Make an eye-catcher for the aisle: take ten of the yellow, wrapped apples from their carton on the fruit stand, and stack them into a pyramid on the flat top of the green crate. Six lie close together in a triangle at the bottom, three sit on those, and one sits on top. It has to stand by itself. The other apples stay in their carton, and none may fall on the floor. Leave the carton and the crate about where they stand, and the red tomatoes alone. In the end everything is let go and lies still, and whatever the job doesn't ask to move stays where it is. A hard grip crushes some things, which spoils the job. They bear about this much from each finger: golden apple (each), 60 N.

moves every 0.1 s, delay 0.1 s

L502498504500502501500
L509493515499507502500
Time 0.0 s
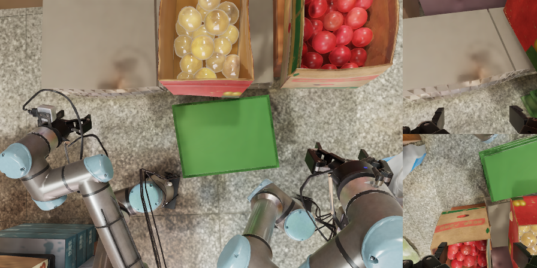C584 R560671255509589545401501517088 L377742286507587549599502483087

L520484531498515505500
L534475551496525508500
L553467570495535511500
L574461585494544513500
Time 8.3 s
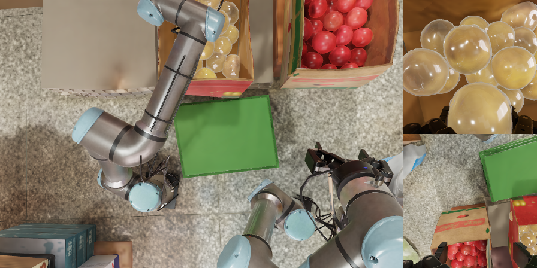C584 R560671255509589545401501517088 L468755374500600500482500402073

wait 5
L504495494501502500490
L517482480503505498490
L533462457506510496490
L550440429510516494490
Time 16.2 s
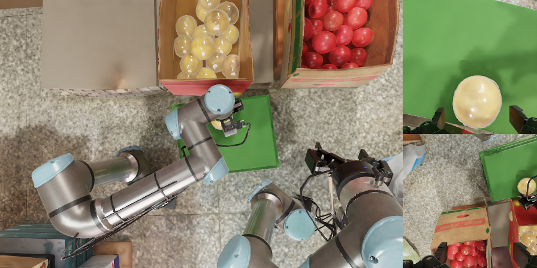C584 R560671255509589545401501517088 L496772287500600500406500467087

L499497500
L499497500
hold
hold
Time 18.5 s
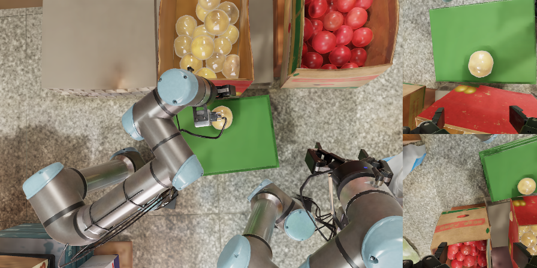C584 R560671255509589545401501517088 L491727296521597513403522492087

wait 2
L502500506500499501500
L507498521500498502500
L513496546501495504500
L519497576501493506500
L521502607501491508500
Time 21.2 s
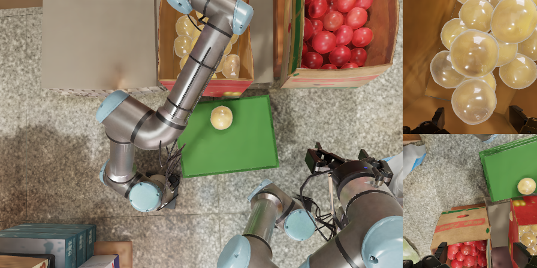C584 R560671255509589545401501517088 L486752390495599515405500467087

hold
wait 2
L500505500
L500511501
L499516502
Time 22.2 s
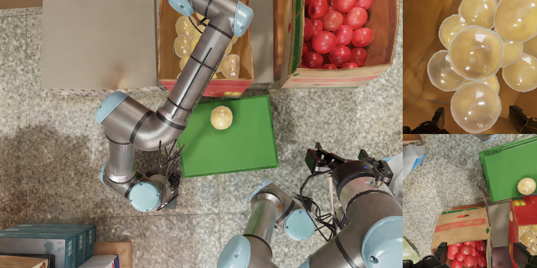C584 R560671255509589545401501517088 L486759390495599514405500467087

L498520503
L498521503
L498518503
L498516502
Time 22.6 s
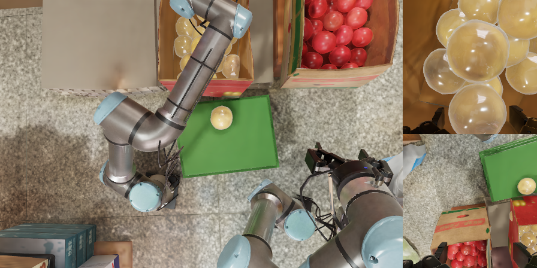C584 R560671255509589545401501517088 L486764391495599514405500467087

L498514502
L498509501
L499505501
L499501501501500500460
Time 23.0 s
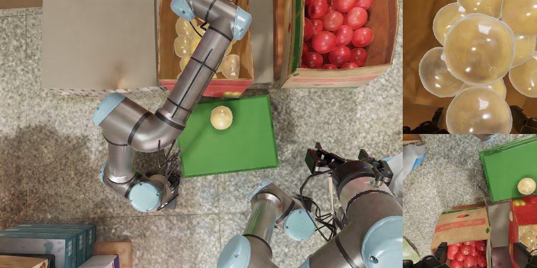C584 R560671255509589545401501517088 L485768392495599514405500467087

L499499500501500500460
L499497500501500500460
L499497500
L499496500500500500460
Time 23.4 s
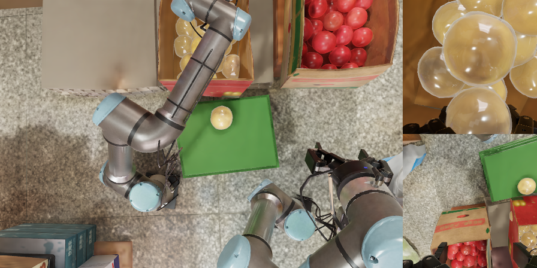C584 R560671255509589545401501517088 L485768392495599514405500467073

L500497500500500500460
L500491499500500500460
L501486498500500500460
L501482497
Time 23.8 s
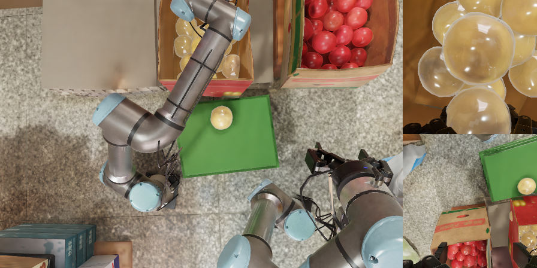C584 R560671255509589545401501517088 L485767392495599515405500467073

L502479497
L502478497
L502478497
L502479497
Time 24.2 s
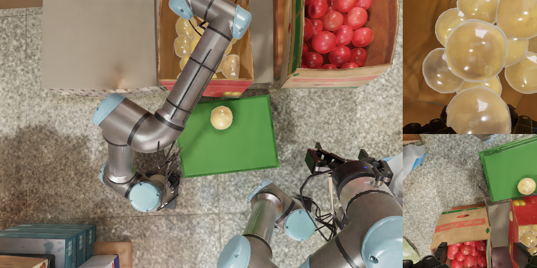C584 R560671255509589545401501517088 L485761391495599515405500467073

L502479497
L502485497
L502491498
L502497499
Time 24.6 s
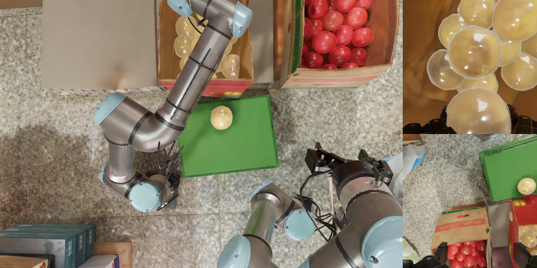C584 R560671255509589545401501517088 L485756390495599515405500467073

hold
L501502501
L501503501
L501503501
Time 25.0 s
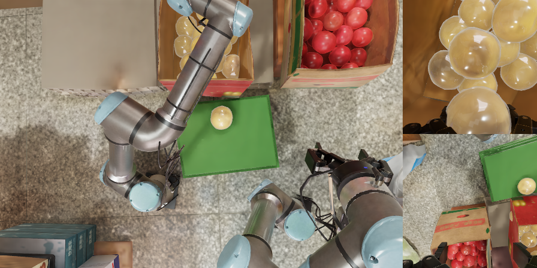C584 R560671255509589545401501517088 L486755390495599515405500467073

L500502500
hold
hold
hold
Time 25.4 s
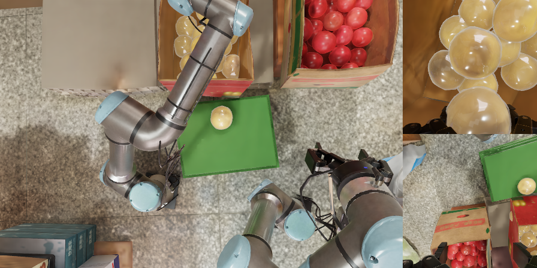C584 R560671255509589545401501517088 L486756390495599514405500467073

L503496495501499499490
L511483481502497497490
L522464460503495495490
L532443433505492491490
L539427405506489487490
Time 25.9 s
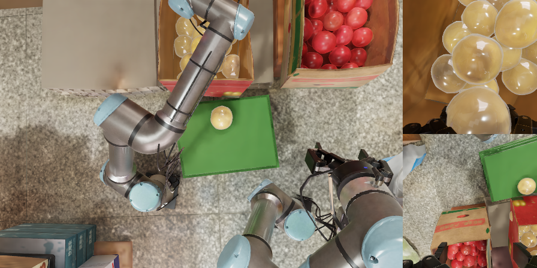C584 R560671255509589545401501517088 L489751384497599516406503465073

L532439418505491489490
L530433398505489486490
L525432381504487483490
L518446401503489486490
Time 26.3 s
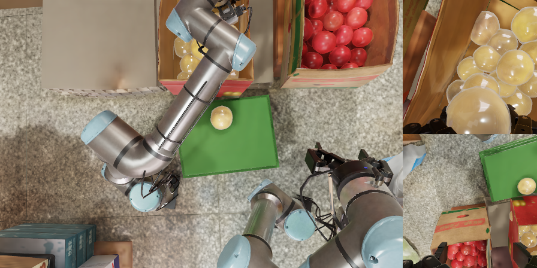C584 R560671255509589545401501517088 L497736362505598520411514457073

L512444383502488483490
L504449372501487481490
L500461396500490484490
L492465386499489482490
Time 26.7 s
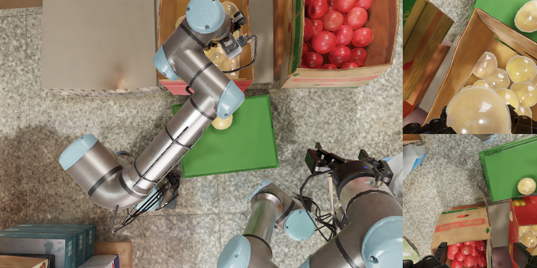C584 R560671255509589545401501517088 L500722334517596523419527448073

L485472385497489481490
L478479383496488480490
L474485389495489480490
L474492406495490483490
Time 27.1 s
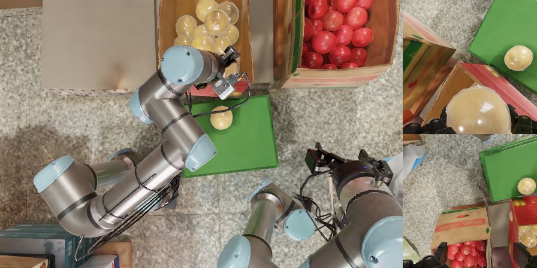C584 R560671255509589545401501517088 L497716307529593523429537440073

L478497430495493487490
L484499455497496491490
L490500474498498495490
L495500486499499497490
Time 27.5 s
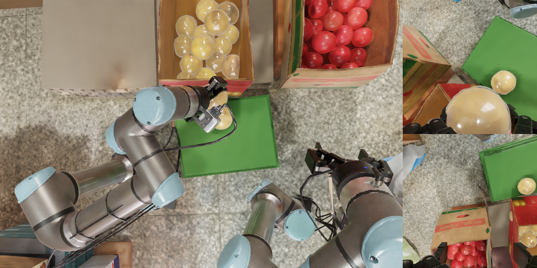C584 R560671255509589545401501517088 L492715291537590521436542435073

L497499493
L499499497
L499499498
hold
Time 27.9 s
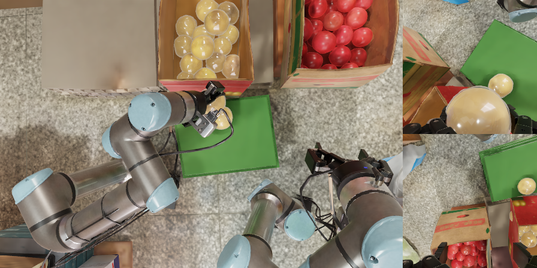C584 R560671255509589545401501517088 L491716289538590521437542435073

hold
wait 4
L509519498498500504490
L530567488493499515490
L548628471488498528490
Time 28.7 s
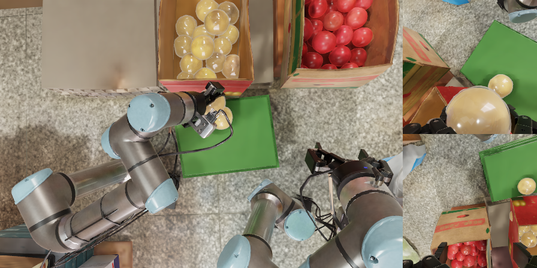C584 R560671255509589545401501517088 L492717288537590520437541434073

L544620472489498527490
L532596476492499522490
L528617464494499528490
L521632454497499533490
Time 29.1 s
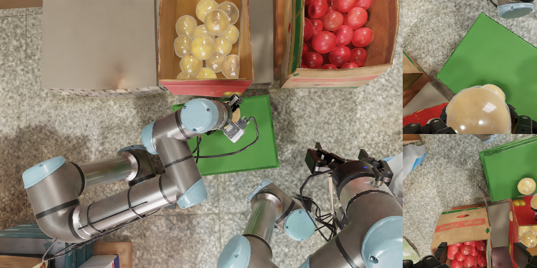C584 R560671255509589545401501517088 L504748281514598512430518431073

L515613460498499528490
L508600463500500526490
L502565475501500517490
L500540485501500511490
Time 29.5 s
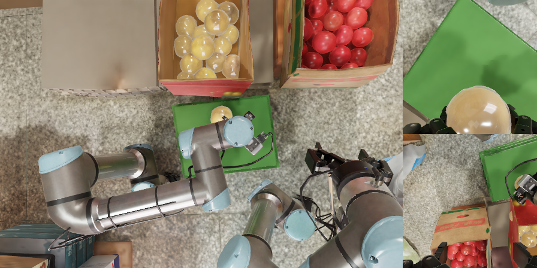C584 R560671255509589545401501517088 L507771272494599511428503430073

L499522492501500506490
L499511496500500503490
L499506498
L499503499
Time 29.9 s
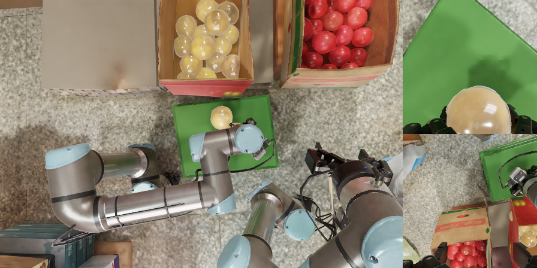C584 R560671255509589545401501517088 L507776270490599511428500430073

L499502500
hold
hold
hold
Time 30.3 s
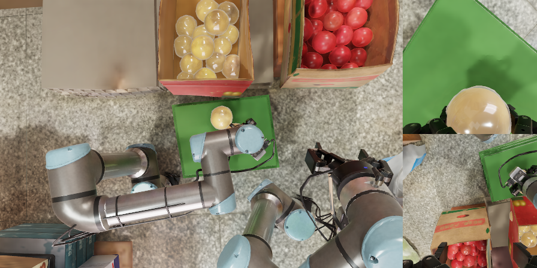C584 R560671255509589545401501517088 L506777270489599511428500430073

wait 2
L500505500
L500511500
L501517500
L501519500
L501519500
L500518500
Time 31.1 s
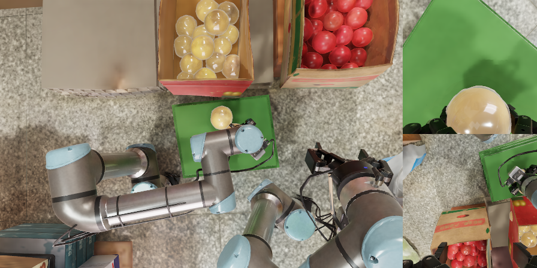C584 R560671255509589545401501517088 L506781270489599511428500430073

L499513502
L497509504
L498506504
L498503503
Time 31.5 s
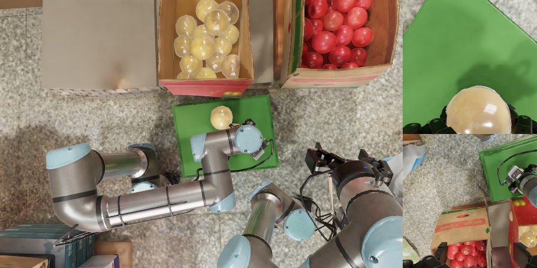C584 R560671255509589545401501517088 L506784271489599511428500430073

L499502502500500500514
L500501501500500500514
L500501501500500500514
L500501500500500500514
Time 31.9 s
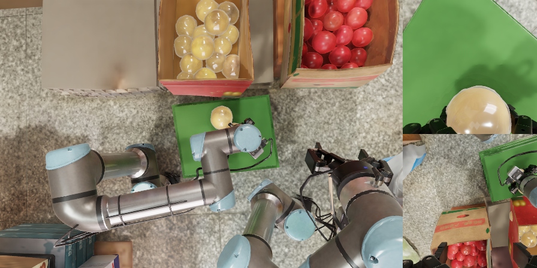C584 R560671255509589545401501517088 L506784271489599511428500430073

L501496500500500500514
L501492499
L502486498
L503480498
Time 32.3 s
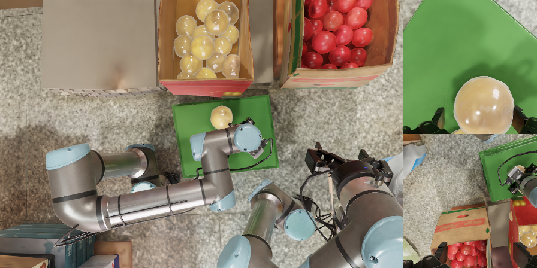C584 R560671255509589545401501517088 L506784271489599511428500430087

L503477497
L503480497
L503480497
L503479497
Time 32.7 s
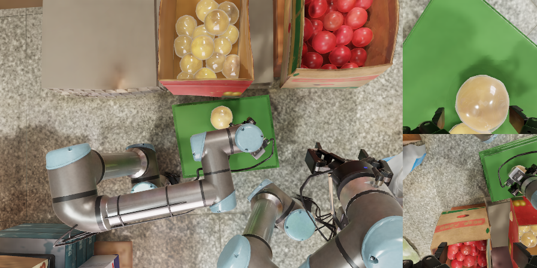C584 R560671255509589545401501517088 L506779271489599511428499430087

L503477497
L503475497
L502480497
L501486498
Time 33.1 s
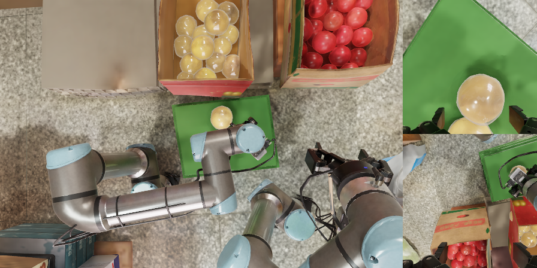C584 R560671255509589545401501517088 L507774270489599511428500430087

L501491498
L501495499
L501497499
L500498499
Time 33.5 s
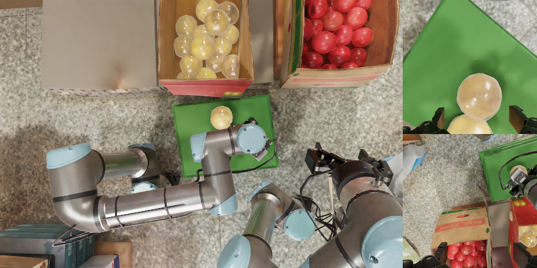C584 R560671255509589545401501517088 L507772270489599511428500430087

hold
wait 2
L498488507500494497500
L490459526500480491500
L475420550500461482500
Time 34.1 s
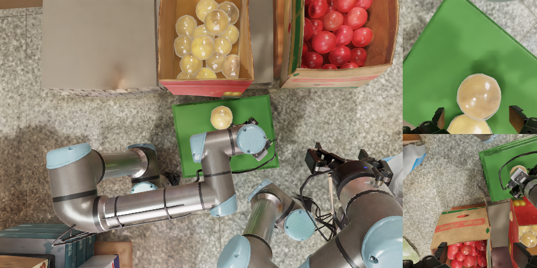C584 R560671255509589545401501517088 L507770271490599511430500429087

L454381570500443474500
L458396560500450477500
L440380562499443474500
L452412544499459481500
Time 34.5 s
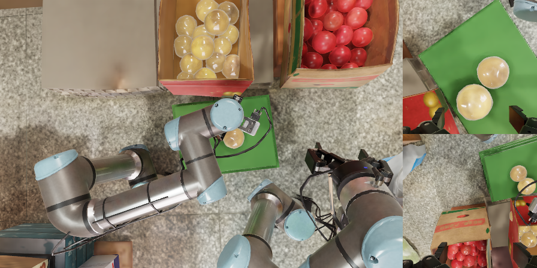C584 R560671255509589545401501517088 L498746285505599509466510407087

L443407541500457480500
L448421531500464483500
L460442522500473487500
L473462513500482492500
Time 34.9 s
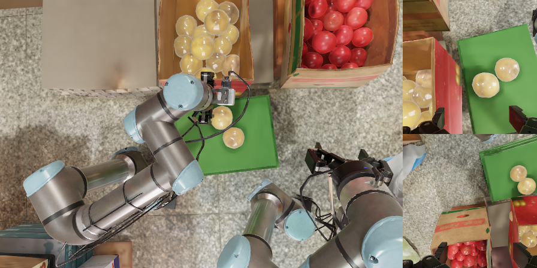C584 R560671255509589545401501517088 L486725295517598512500513401087

L485479507500490495500
L492490504500495498500
L496496502
L498499501
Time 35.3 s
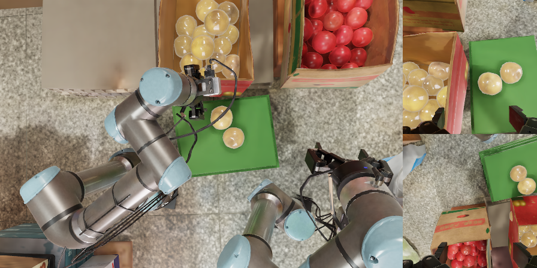C584 R560671255509589545401501517088 L482720296520597514509512401087

hold
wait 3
L503501505500499500500
L509503520498494501500
L519507543496487502500
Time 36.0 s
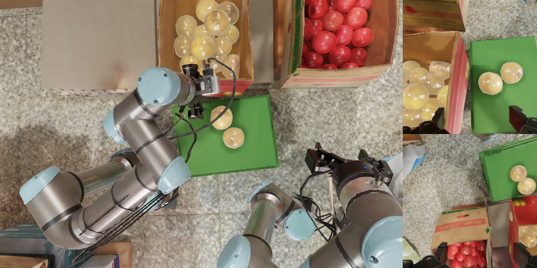C584 R560671255509589545401501517088 L482720297519597514510512401087

L528515570494478504500
L534526598491470505500
L534541622490464506500
L525536601491470505500
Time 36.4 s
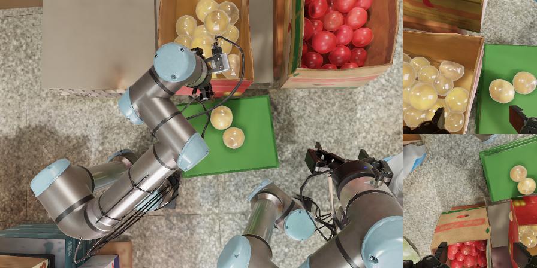C584 R560671255509589545401501517088 L489723314514598512528507404087

L519550613491468506500
L511563619490466506500
L507553596492473505500
L500564602492471505500
